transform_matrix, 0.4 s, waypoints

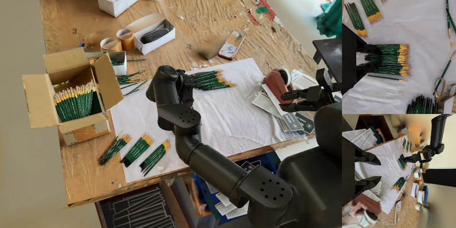R 399 -122 164, 54 64 -56, 77 -64 0, 38. L 551 240 25, 0 0 -100, 9 -100 0, 20. Camera -194 543 1149, 56 -19 -81, -33 -94 0
right matrix: 0.358 0.765 0.535 0.399 0.426 -0.644 0.636 -0.122 0.831 0.001 -0.556 0.164; gripper: 0.038
left matrix: 0.996 0.086 -0.005 0.551 0.086 -0.996 0.003 0.240 -0.004 -0.004 -1.000 0.025; gripper: 0.020

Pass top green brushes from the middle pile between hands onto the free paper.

right matrix: 0.353 0.795 0.494 0.380 0.471 -0.607 0.640 -0.082 0.808 0.006 -0.589 0.130
left matrix: 0.989 0.150 0.003 0.543 0.150 -0.989 -0.001 0.232 0.003 0.002 -1.000 0.054; gripper: 0.017
